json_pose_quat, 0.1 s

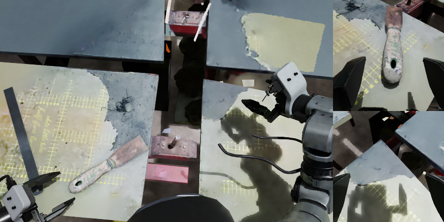R 304 -270 128, 71 34 -62, 40 -91 -4, 82. L 212 235 66, 32 -85 -42, -93 -36 1, 67. Camera 110 12 657, 36 -9 -93, -26 -97 0
{"right": {"position": [0.304, -0.270, 0.128], "rotation": [0.106, -0.882, -0.178, -0.424], "gripper": 0.082}, "left": {"position": [0.212, 0.235, 0.066], "rotation": [0.307, 0.697, -0.474, 0.441], "gripper": 0.067}}

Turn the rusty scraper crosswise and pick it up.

{"left": {"position": [0.212, 0.235, 0.065], "rotation": [0.305, 0.699, -0.473, 0.442], "gripper": 0.068}}
